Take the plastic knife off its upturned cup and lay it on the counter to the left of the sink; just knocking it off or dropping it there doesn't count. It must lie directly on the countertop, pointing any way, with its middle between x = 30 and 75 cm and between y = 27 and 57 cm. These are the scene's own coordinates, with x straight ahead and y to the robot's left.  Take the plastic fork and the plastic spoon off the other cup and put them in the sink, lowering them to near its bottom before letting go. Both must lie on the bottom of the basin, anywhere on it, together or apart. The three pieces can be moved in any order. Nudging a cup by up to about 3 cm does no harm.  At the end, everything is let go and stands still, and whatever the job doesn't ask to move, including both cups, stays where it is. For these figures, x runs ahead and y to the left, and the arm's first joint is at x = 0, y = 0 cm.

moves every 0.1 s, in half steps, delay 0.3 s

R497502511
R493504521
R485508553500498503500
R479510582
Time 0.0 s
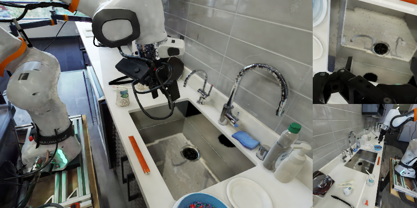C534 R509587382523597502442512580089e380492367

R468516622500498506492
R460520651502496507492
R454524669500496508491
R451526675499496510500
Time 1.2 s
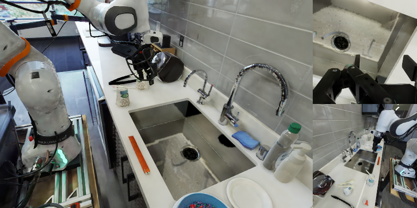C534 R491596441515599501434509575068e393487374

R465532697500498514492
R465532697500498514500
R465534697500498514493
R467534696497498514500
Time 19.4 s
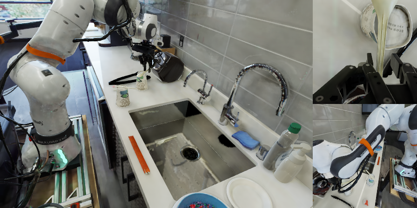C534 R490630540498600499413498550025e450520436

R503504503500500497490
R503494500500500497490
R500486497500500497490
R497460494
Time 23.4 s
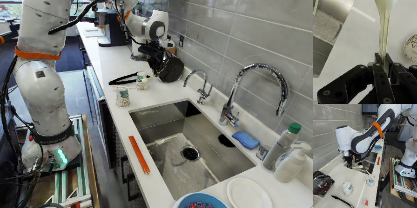C534 R506620496499600499423500564011e444499413

R545532321504520496490
R545558332504520496490
R542578344504520496490
R540608366504520496490
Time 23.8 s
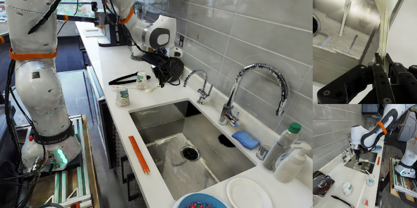C534 R514623467500600500430500571011e440493402

R538630383503520497490
R534658413503520497490
R534678436503520497490
R529694461501520499490
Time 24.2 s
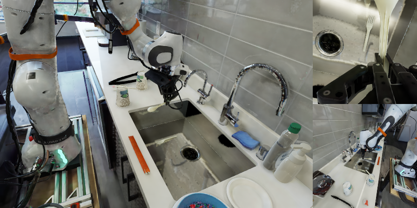C534 R519636443501600501438500579011e444494399

R528702477501520499490
R527694495500520497490
R533686506500520497490
R534666514500518497490
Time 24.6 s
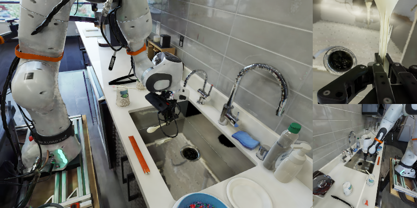C534 R520660432501600501446499584011e458504402

R534650516500516494490
R533624515500514494490
R531604514500512494490
R529578514499510496490
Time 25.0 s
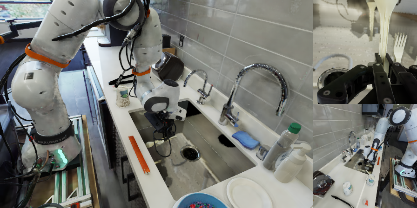C534 R520684431500600502453499588011e472520408

R529556514499508496490
R527536512499506496490
R524524512499504496490
R523516511499504496528
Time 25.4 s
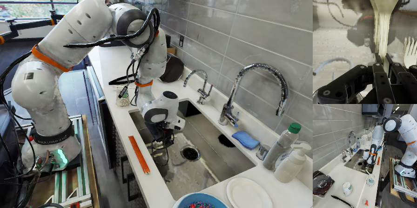C534 R520696432500600502457498590011e478530410

R521512510499504496528
R519512510499504496527
R517512508499502496517
R517512508499502496508
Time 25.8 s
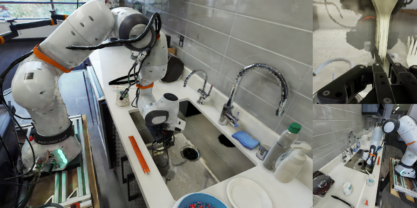C534 R521697432501600502457498590021e479532411

R517512508
R516512507
R510512504
R506508503
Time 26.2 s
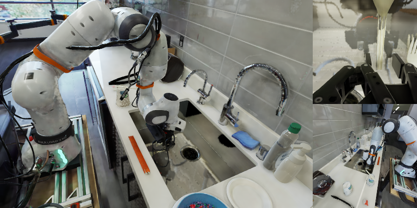C534 R522697433501600502458499591039e479533411

R503504500
hold
hold
R499496499
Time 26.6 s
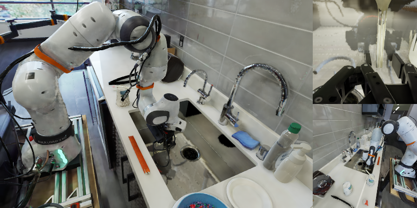C534 R523699434503600501458500591039e479534413

R499496499
R497496500
R497496500
R497496500
R497496500
R497496500
R497484500
R497474500
R497438500
R494406497
R489362495500508503500
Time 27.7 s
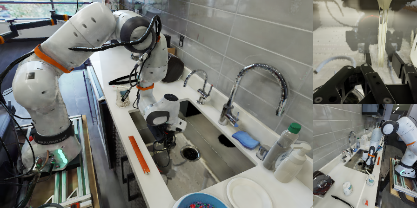C534 R524698434503600501458500591039e478533413

R483326492499516504500
R476300493497522506500
R467288494496524507500
R455286501496526507500
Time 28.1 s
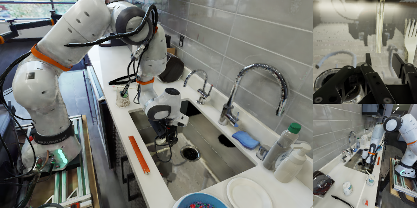C534 R527685435505600503461500592039e473523411

R442290508499528507500
R424300521499528507500
R413310530499528507500
R393330544497528506500
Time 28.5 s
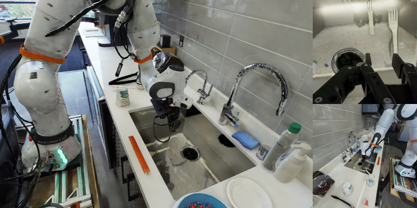C534 R527656436504600501473500596039e456504405

R382346553496528504500
R368372565494526503500
R358394575494526503500
R352422582494526500500
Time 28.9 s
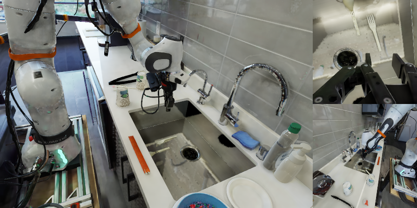C534 R515630446501600503488498599039e437491398

R350444586494526500500
R354466585492526500500
R359480583492526500500
R381490571492522500500
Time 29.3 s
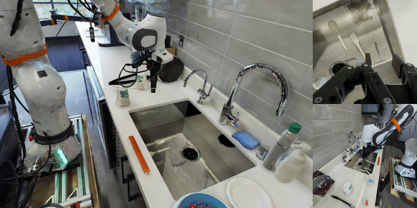C534 R494616462500600503501497600039e423486392

R401496560494520500500
R433498535494516500500
R458498521494512500500
R480498506494506500500
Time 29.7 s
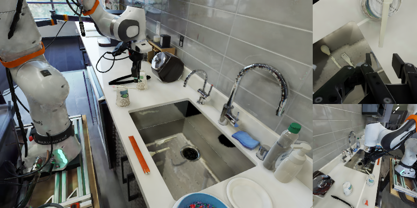C534 R474613477500600502513498599039e417485392

R493498499494504500500
R499498496
R500498494
R500498494
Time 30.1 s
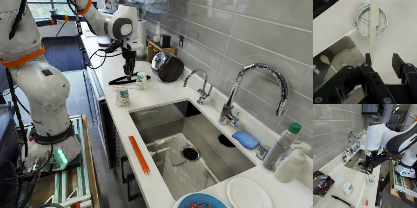C534 R469613480500600502517498598039e416485392

R500498494
R501498496
R503498497
R504498499
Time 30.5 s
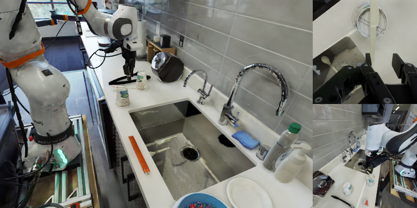C534 R468614479499600501518499598039e416485392

R504500499
R504500499
hold
hold
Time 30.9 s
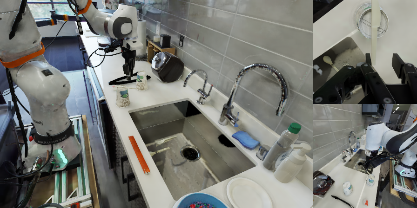C534 R468613479500600500518500598039e416485392

R507512498
R513522498500498500500
R514550500
R517574503501496501500
R513588504
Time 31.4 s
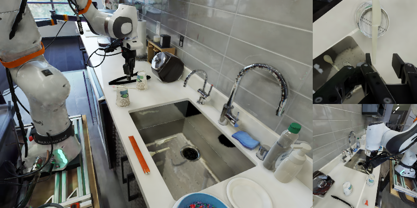C534 R469613479500600499518501598039e417486393

R509592503
R503574497
R498554493
R500530494
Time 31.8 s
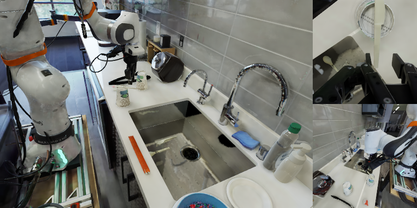C534 R470623479499600498518502598039e421487398

R500514494506498497500
R501506496504498496500
R501504496504498496500
R501504496504498496462
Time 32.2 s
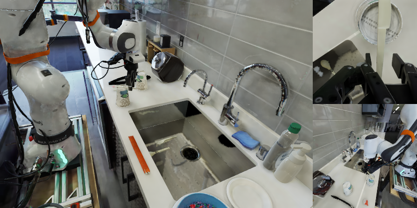C534 R470629478498600498517503598039e425488402

R501506496506498497462
R500506494504500499465
R500502494501500499475
R501500496501500499485
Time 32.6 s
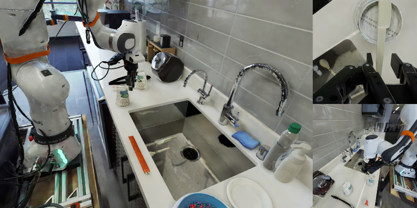C534 R470630479499600499516501599025e425488402

R501498496500500500491
R498488493500500500491
R497480492500500500491
R496454490
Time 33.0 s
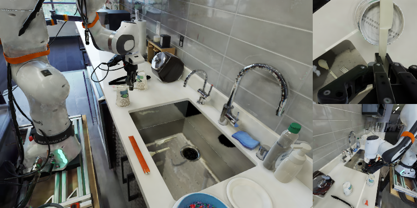C534 R470630478500600500516500599010e424488402

R496432490
R493428490
R491432492
R490454493
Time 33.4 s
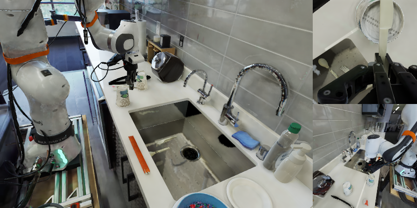C534 R470627478501600500517500599010e422487399

R487474496500498506491
R486488497499498507491
R486496497499498507491
R486496500499500507491
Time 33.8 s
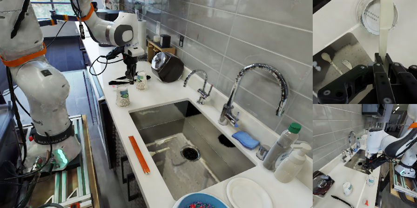C534 R471619477503600501517499599010e418486395

R486496500499500507491
R490496502499500507491
R493494504
R497494506
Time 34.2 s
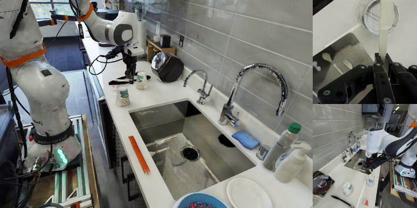C534 R470619476502600500517500599010e418486394

R499496507
R500498506
R500500506
R499502504
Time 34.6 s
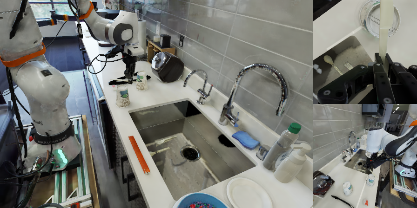C534 R469618476500600500516500599010e417486394

hold
hold
hold
hold
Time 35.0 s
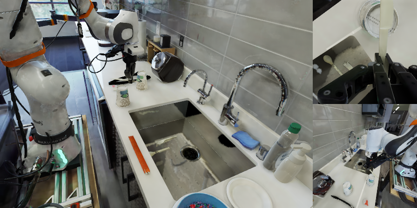C534 R469618477499600500516500599010e417486394

hold
hold
hold
hold
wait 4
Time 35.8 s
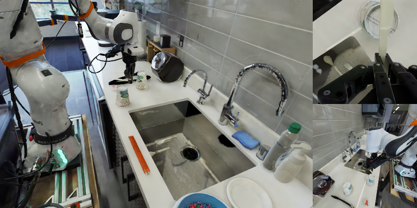C534 R469619477499600500516501599010e418486394

hold
R510500507501498499491
R519500512501496499491
R544500532500488497491
R567502545501480496491
R603504569500470494491
R630508584498462493491
R652514596497458492491
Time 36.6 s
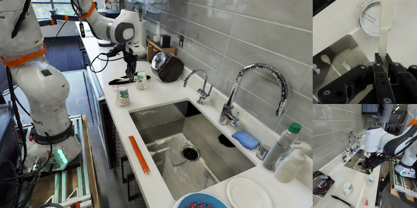C534 R472618480499600501514499599010e421487397

R662522603496454493491
R657546602496454493491
R652568599496454493491
R627602584496454493491
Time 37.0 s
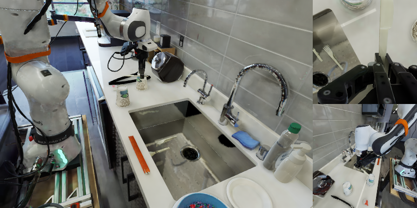C534 R490617493503600503496497600010e431492406

R606628569496454493491
R576636551497458492491
R556634537501462490491
R537614525501468490491
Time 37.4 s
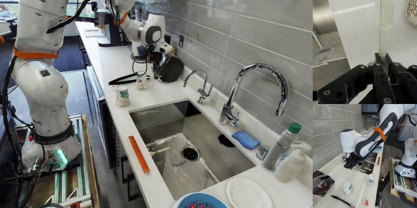C534 R507628505504600503476498597010e444503419

R527592515503470491491
R521564512503478491491
R520544511503482491491
R520528508501488493491
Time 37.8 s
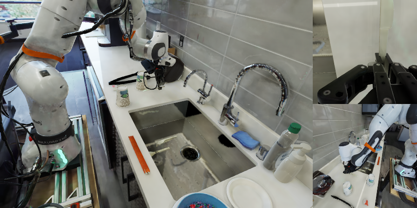C534 R511646508505600503464499593010e453513427

R519520507501490493491
R516510507503492494491
R516504507503492494491
R514500505503492494491
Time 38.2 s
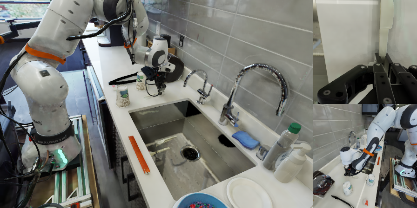C534 R512655509505600503459500591010e456518430

R514498505503492494491
R514496505503492494535
R513496504503492494535
R511496503501494496533
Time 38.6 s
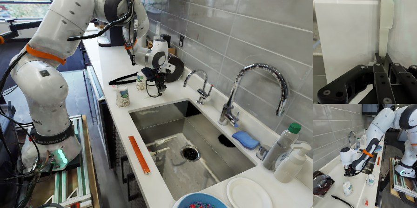C534 R512656509506600503458500591010e456519430

R507498501500496497523
R503498500501498499514
R501500501501498499505
hold
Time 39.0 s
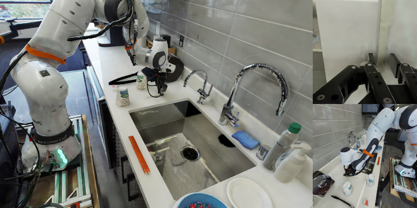C534 R514655509508600504456500590039e456519430

hold
R496500499
R496498499
R496498499
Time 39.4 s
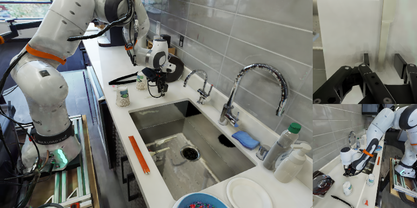C534 R515655510509600504455500589044e456519430

R496498499
R496498499
R496498499
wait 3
R499488496
R499478499
R499444499
R497414497
R496376493
R491348486
R488346483496502504500
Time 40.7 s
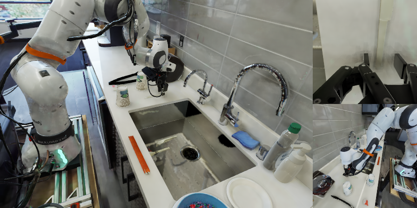C534 R515652511509599506455499589044e455517429

R483358483496502504500
R480396483496502507500
R477430486497502509500
R479464488497502509500
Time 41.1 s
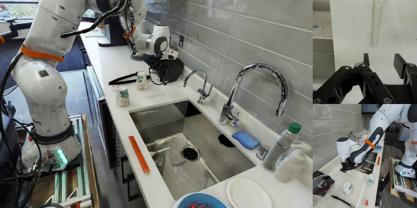C534 R517631511511599505455500589044e451509424

R481486490499500507500
R483496492499500507500
R484498493499500507500
R486496495499502507500
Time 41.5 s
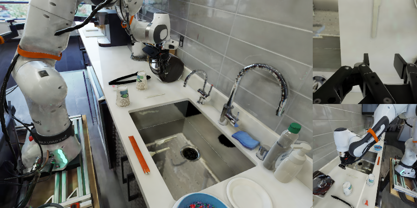C534 R516622510511599505455501589044e448505420

R486494497500502506500
R487494496500502506500
R491492497
R494494497
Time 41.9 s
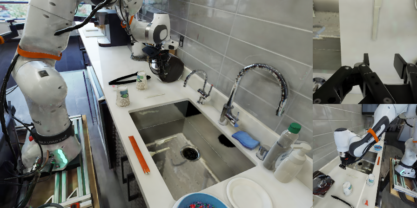C534 R515623510510599504455501589044e447504420

R496496499
hold
hold
hold
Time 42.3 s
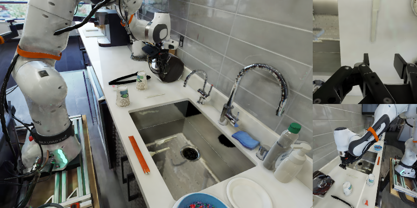C534 R514622510508600504455500589044e447504420

hold
hold
hold
hold
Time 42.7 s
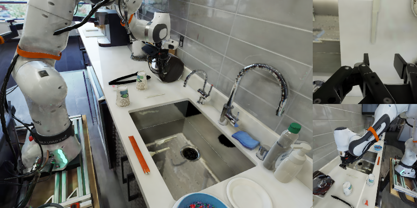C534 R514622509508600504455500589044e447504420

hold
hold
hold
hold
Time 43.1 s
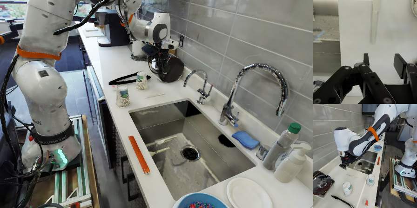C534 R514622509508600504455500589044e447504420

hold
hold
hold
hold
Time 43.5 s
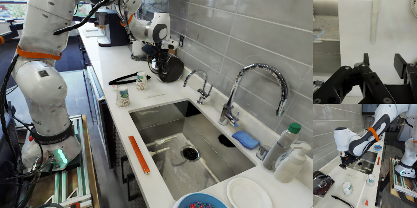C534 R514622510508600504455500589044e447504420

hold
hold
hold
hold
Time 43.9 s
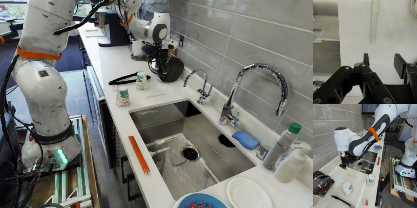C534 R514622510508600504455500589044e447504420

done
